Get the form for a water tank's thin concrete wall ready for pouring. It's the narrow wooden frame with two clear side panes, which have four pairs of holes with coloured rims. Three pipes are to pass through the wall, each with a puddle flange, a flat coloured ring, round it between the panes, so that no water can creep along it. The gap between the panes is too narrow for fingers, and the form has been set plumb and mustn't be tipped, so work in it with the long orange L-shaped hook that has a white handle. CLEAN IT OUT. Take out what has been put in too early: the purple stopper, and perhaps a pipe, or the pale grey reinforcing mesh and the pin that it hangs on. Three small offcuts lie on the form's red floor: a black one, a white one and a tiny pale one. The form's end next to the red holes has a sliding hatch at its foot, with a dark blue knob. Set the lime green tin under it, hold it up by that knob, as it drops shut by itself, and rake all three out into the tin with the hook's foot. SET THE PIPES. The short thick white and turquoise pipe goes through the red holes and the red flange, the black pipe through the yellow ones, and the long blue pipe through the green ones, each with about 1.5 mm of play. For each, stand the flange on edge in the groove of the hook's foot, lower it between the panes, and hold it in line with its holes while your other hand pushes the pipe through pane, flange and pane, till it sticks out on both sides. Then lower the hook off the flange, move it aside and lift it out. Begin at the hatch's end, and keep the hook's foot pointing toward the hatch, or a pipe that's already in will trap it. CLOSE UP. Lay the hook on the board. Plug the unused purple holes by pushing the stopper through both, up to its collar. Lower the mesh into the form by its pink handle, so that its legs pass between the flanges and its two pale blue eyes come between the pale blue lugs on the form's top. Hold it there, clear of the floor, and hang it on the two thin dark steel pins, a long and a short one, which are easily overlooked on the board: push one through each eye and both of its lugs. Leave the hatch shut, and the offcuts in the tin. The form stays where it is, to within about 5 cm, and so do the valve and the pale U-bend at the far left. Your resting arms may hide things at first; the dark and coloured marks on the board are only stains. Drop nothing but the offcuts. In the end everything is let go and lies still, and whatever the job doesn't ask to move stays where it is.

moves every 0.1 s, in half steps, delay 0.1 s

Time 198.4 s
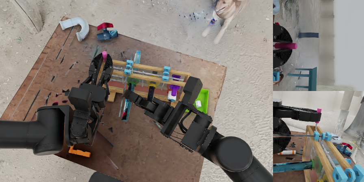C567 R489666319428540557546589495004e588633215 L474657346520501598598499480013e385624273

R502498510
R503498512
R505500513
R505500513
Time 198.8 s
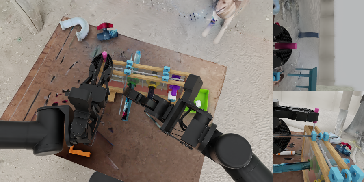C567 R490666321429540557545589494004e587633216 L474657346521501598598499479013e385624273

R505500513
R502500510
R502498510
R503498512
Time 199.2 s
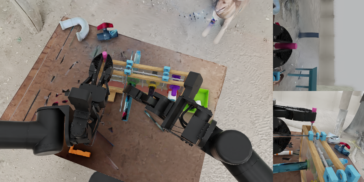C567 R490666323429540557545589494004e587633218 L474657346521501598598499479013e385624273

R505498513
R505498513
R503498512
R502500510
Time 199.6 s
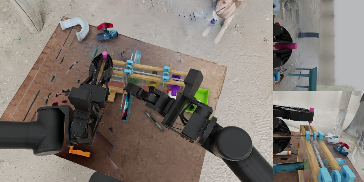C567 R490666325429541557545589494004e586633219 L474657346521501598598499479013e385624273

R502500510
R503498512500502500496
R503498514
R503498512
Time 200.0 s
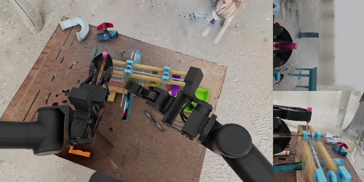C567 R491666326429540558545589493004e586632221 L474657346521501598598499479013e385624273

R505500511
R502500510
R503498512
R503498512498502500496 Le498506492
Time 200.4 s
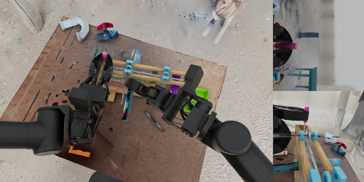C567 R491666328429541558545589493004e585632222 L474657346521501598598499479013e385624272

R505498511 Le498506492
R504500507
R503500503
R502500501500500500514
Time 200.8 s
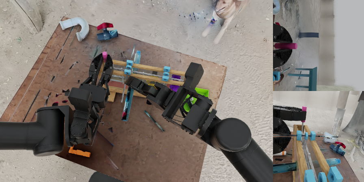C567 R491666330429541558545589492004e585632223 L474658346521501598598499479013e385624272

R502500501500500500514
R502500501500500500512
R500498500500500500506
hold
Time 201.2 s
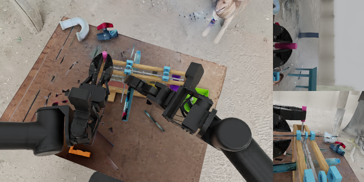C567 R491666330429541558545589492016e585632223 L474657346520501598598499480013e385624272

hold
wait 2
R519490483
R538480469501498498500
R545494465504492489500
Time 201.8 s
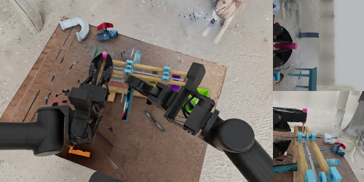C567 R493664328429541558545589493017e586631222 L474658346521501598598499479013e385625272

R535508467504486481500
R531518472506482474500
R527526475507478470500
R525530476507478470500
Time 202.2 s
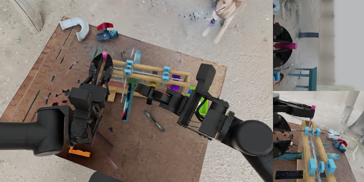C567 R500666322430549552558582501017e593626220 L474657346521501598598499479013e385625272

R528530479509478469500
R528534477507478468500
R528534477507478468500
R528538477507478468506
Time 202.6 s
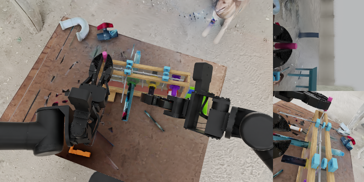C567 R505672317434561544573567516017e595621223 L474657346521501598598499479013e385625272

R527540475507478470506
R523542474507476470500
R523546474507476470500
R523548474507476470500
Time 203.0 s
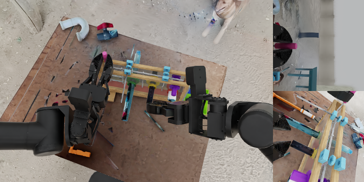C567 R511680312443573538582548532023e596617226 L474657346521501598598499479013e385625272

R518550473507476470500
R518554473507476470500
R518556471507476470500
R516554472506478472500
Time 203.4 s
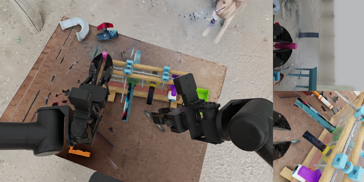C567 R516690308455582534584526548023e596615228 L474657346521501598598499479013e385625272

R513546475503482477500
R510538479502486481500
R506522488502492489500
R504518491502492491500
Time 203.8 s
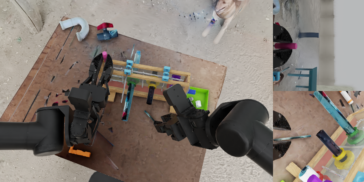C567 R519699304464588532581512557023e595615230 L474657346521501598598499479013e385625272

R506520490504492489500
R503520487502492491500
R502516489501492494500
R502514491501494494500
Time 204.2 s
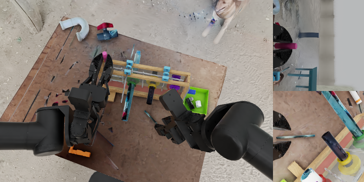C567 R521702303468589533579506561023e594615230 L474657346521501598598499479013e385625272

R503514493501494494500
R503514493501494494500
R503512493501496494500
R503510493501496494500
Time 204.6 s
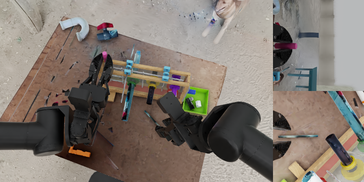C567 R521704302471590532577502564023e594615231 L474657346521501598598499479013e385625272

R501508494
R499504496
hold
hold
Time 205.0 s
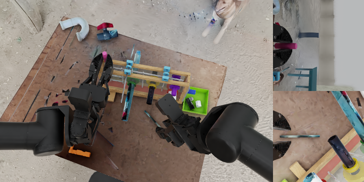C567 R522705302472590532576500565023e593615231 L474657346521501598598499479013e385625272

R500506498500500500493
R500510500500500500493
R500514500499500502494
R500516500
R502514500
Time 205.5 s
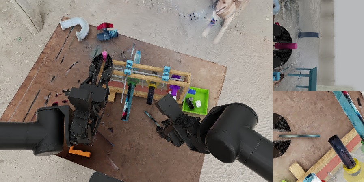C567 R522706302471590532576501565017e593616231 L474657346521501598598499479013e385625272

R500512498
R500514498
R500516498
R499518496
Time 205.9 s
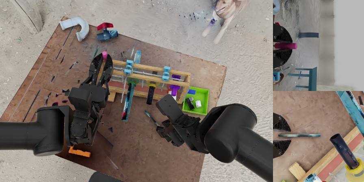C567 R522708302471590532576501565016e593616232 L474657346521501598598499479013e385625272

R499514496
R499512496
R500514498
R500516498
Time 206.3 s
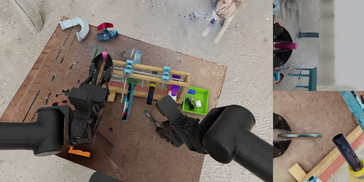C567 R522710302471590532576501565016e592617232 L474657346521501598598499479013e385625272

R499518496
R500512498
R501510496
R500500500500500500500
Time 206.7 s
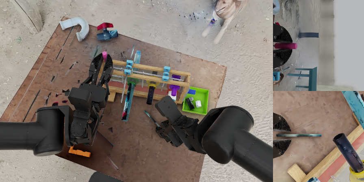C567 R521711303471590533576501565016e592618232 L474657346521501598598499479013e385625272

hold
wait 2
R500502500500500500483
R500502500500500500483
R500500500500500500489
